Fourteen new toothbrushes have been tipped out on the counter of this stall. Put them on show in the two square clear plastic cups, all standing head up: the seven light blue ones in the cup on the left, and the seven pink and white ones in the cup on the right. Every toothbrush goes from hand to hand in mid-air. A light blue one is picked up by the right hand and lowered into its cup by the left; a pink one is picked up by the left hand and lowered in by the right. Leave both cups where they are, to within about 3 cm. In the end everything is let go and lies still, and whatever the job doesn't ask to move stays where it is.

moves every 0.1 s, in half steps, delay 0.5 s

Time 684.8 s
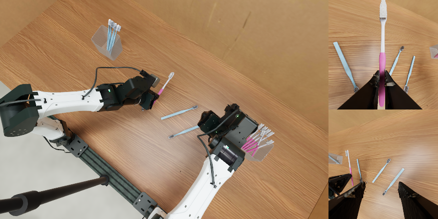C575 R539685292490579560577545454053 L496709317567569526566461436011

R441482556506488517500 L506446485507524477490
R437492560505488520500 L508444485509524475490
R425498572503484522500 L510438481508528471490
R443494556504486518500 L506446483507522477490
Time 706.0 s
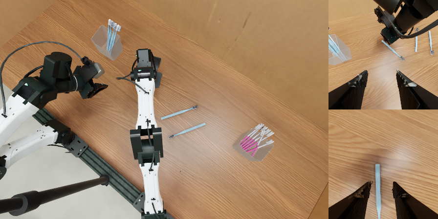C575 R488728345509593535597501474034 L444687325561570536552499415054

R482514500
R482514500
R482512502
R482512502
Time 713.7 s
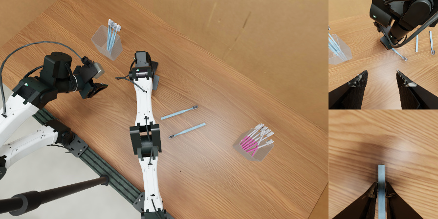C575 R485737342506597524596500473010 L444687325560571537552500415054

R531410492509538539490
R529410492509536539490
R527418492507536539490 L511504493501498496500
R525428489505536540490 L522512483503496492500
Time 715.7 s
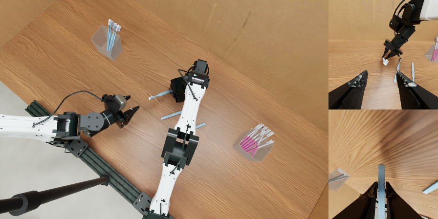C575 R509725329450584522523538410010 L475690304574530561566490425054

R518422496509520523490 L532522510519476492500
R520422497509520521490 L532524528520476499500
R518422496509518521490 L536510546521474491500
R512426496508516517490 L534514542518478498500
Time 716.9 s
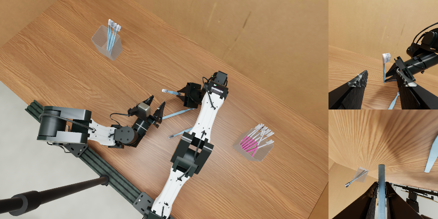C575 R516719324433567533484529406010 L499692311553494585582476448054

R509438507516502496490 L522514527501504506500
R501444508515496494490 L517518522501504506500
R495448509517494492490 L512520517501504506500
R495450511519492492490 L510518513501502506500
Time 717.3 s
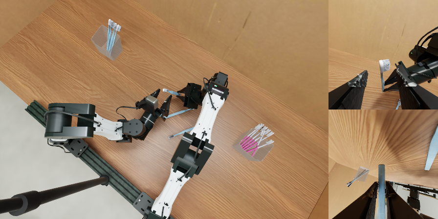C575 R516719324433566533482528406010 L504692316553495585582478447054

R499450508517494492490 L505520509501502506500
R499448508517494492490 L501520508501502506500
R499448508515496492490 L499514508
R499448508515496492490 L497506508501500504500
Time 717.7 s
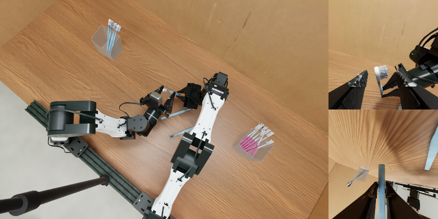C575 R516719324432566533482528406010 L507692319554494584581478446054

R499448508515496492490 L497500508
R499448508515496492490 L495494509502500502500
R499450508515496492490 L495490509
R501448508515496492490 L495490509
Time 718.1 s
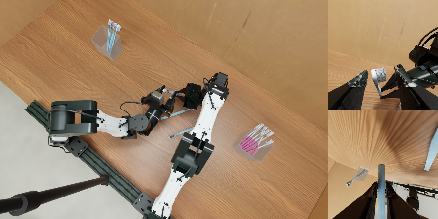C575 R516719324432566533483529406010 L508692319554494584581478446054

R499452508515496494490 L495490509
R499456508513498494490 L495488509
R499456508513498494490 L495490509
R499456508513498494490 L495490507
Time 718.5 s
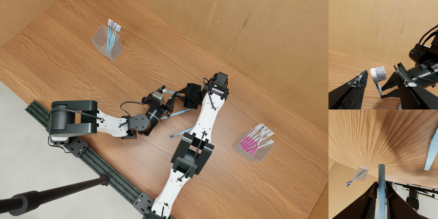C575 R516719324433566533483530406010 L508693319554495584581479446054

R499456506511498495490 L497490504
R499458506511498495490 L495490505
R499460506511498495490 L495490505
R499460506511498495490 L495490505
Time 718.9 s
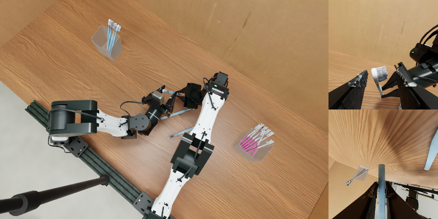C575 R516718324433566533484531406010 L508693320554495584582479446054

R499460506511498495490 L495490505
R499460506511498495490 L495490505
R499460506511498495490 L497492504
R499466506509498495490 L496496502
R501480504508498497490
R500496502
hold
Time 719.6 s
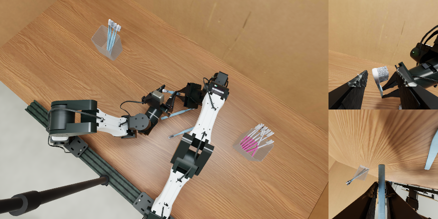C575 R516717324433566534484531406010 L508692320554495584581479446054

hold
hold
L496502501
L496504501
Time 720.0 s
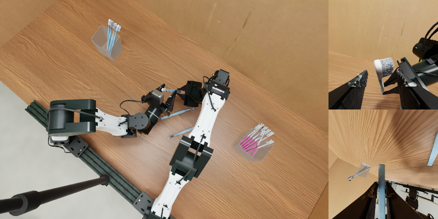C575 R516713325434566536485536408010 L508691320554494584581479446054

L496504501
L498506498
L498506498
L498506498
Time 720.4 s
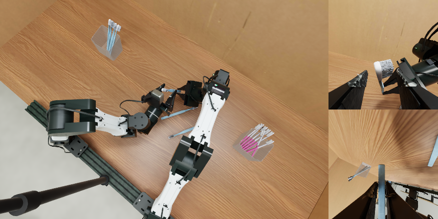C575 R516713325434566536486537408010 L508691320554494584581479446054

L498506498
L498506500500500500460
L498506500500500500460
L498506500500500502468
L498508502500500502486
L502506500
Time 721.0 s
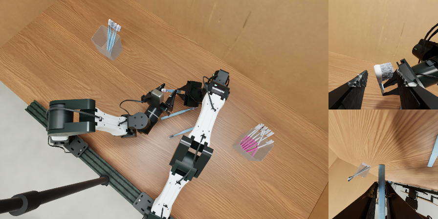C575 R516713325434566536486536408010 L508691321554494584581479446054

L502506500
L502506500
L502506502
R502502500498500498526 L502506502
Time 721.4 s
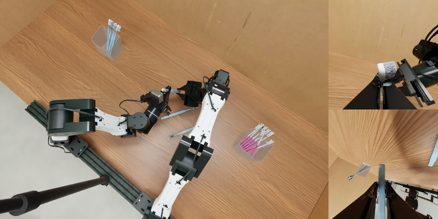C575 R516712325434565537486537408010 L508690321554493584581478446005

R504500498498500498526 L502506502
R506500499498500498518 L502506500
R510500501 L502506500
R524498501 L492498501
R538498501 L482488504498500500497
R541504505503500494500 L461470509495500505497
R543520503499500490500 L445452515491500507497
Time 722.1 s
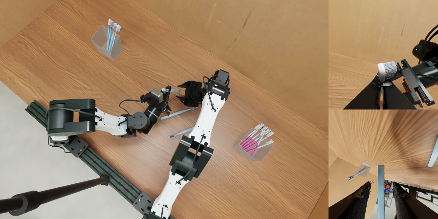C575 R516713325434566536486536408035 L508690321554493584581478446005

R534532500495500489500 L445446515490502501497
R530536496492498485500 L447450525488502500497
R529534492492498481500 L448468533487504506497
R531532490491498479500 L443470542485504506497
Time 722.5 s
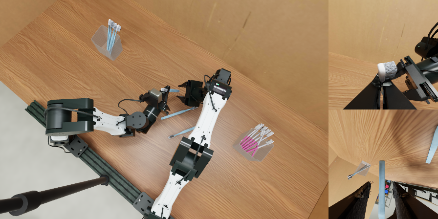C575 R517709324434566536487537408035 L506690321555495584581480445005

R525530493492498485500 L465476525488504500497
R519524488492498483500 L470482530488506500497
R514520482493498477500 L467496541485506508497
R509520475490498473500 L457490556485506508497
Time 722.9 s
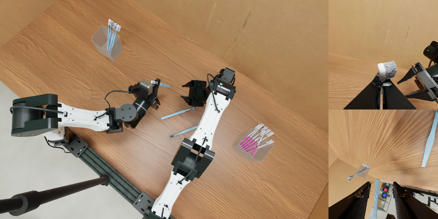C575 R521709323440572535491538408035 L494681326554504584584485447005

R507508479493498479500 L476480533490506499497
R498498484495496476500 L482478535490508499497
R492502483494496472500 L480484545489510505497
R489506477492496469500 L468472563489508505497
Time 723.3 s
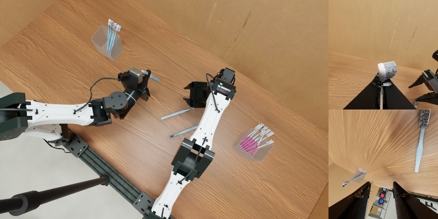C575 R524713321446578532496535406035 L486677334553513584585487448005

R494504483493498475500 L487460540494508499497
R496504482493498475500 L491460537494510501497
R496508482492500473500 L484466546493510507497
R489510479490500469500 L470464564491508509497
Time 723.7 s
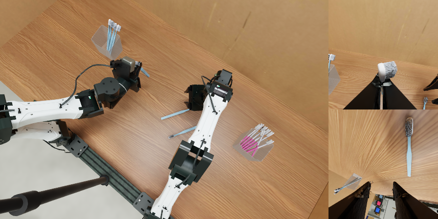C575 R523714318455585528501532405035 L478678342552522582585489449005

R494506485493502475500 L485462544496508502497
R496506484493502475500 L489462542496510502497
R498508482492502471500 L482472549493510507497
R493510479490502467500 L468468567491508509497
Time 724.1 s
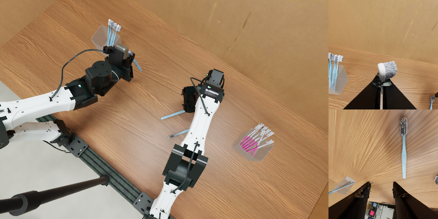C575 R521715315466591525509530405035 L471677350552531580585490449005

R496506484493502475500 L488476550495508507497
R500508486493504475500 L490486548493510509497
R502512484492504471500 L483490555489510511497
R495516480492502467500 L469484573490508513497
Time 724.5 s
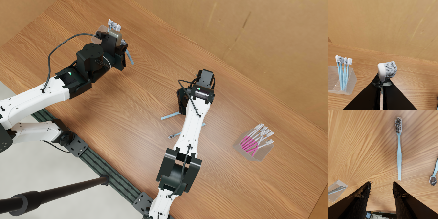C575 R518715312476594522515527405035 L465673358551536578585491449005

R498510486495502474500 L485482552495508509497
R504510487494504472500 L487484552493510509497
R506514487494504469500 L479488557489510511497
R502520486491502465500 L467484575489508511497
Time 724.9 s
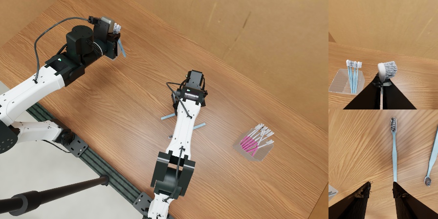C575 R516717309489598519521520404035 L458670368549544575585493449005

R503514490494504472500 L481488555495508509497
R509514491495504474500 L483492555495508509497
R513514492496504472500 L476498562491508511497
R509518491496504468500 L464498577490506513497
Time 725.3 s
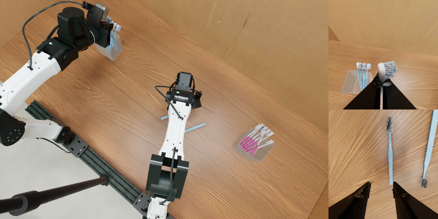C575 R514719307502599516526515405035 L451668376547551572585495448005

R507512493497504476500 L477502557493506509497
R511510495497504476500 L484524548497508508497
R514512498497504474500 L485548544495508509497
R512518496495504474500 L478562549493506509497
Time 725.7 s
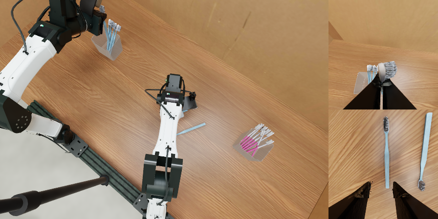C575 R512722306512598513529509405035 L446666384546557568584496446005

R510528497495504476500 L485578538495504507497
R513540494495504478500 L495582525
R513540492494506485500 L503572508
R511542491493506489500 L502584498488502502497
